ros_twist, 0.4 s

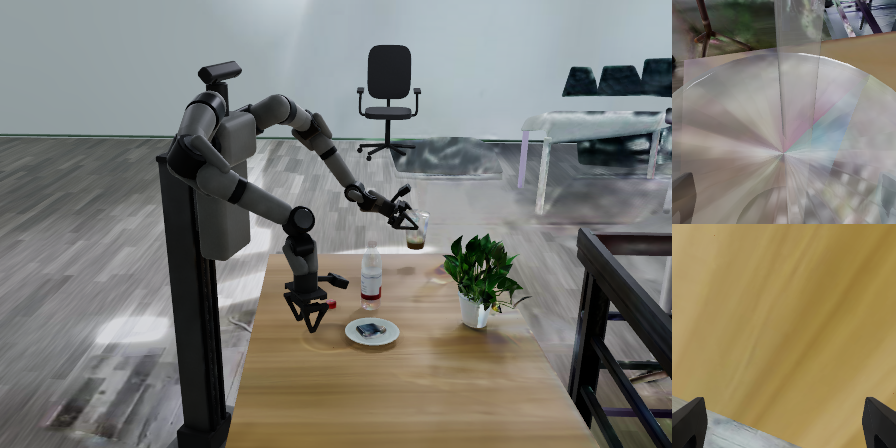R 370 -320 164, 0 -1 -100, 76 -65 0, 65. L 457 489 153, 89 14 -43, 15 -99 -1, 78. Camera 898 -1602 922, -31 89 -34, 94 33 0

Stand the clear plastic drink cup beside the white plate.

right_twist: {linear: {x: 0.000, y: 0.001, z: 0.000}, angular: {x: 0.00, y: 0.00, z: 0.00}}
right_gripper: {position: 0.067}
left_twist: {linear: {x: -0.001, y: -0.001, z: 0.000}, angular: {x: 0.00, y: 0.01, z: 0.00}}
left_gripper: {position: 0.076}
